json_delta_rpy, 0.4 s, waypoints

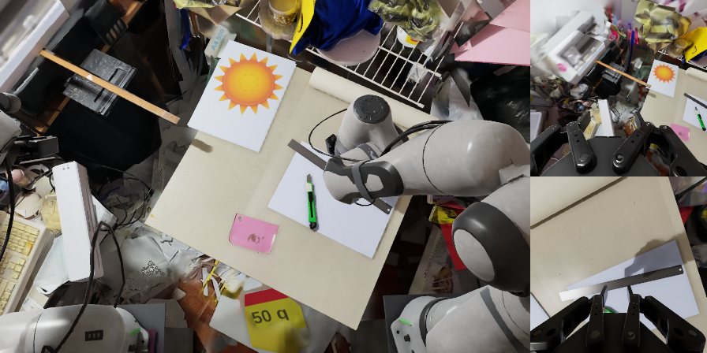R 406 -204 57, 1 -1 -100, -79 -61 0, 43. L 350 440 417, 50 0 -86, -2 -100 -1, 88. Camera 3 14 1207, 32 -1 -95, -3 -100 0

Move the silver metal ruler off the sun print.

{"right": {"position": {"x": -0.4, "y": -0.5, "z": -9.7}, "rotation": {"roll": 0.4, "pitch": 0.0, "yaw": -27.1}}}
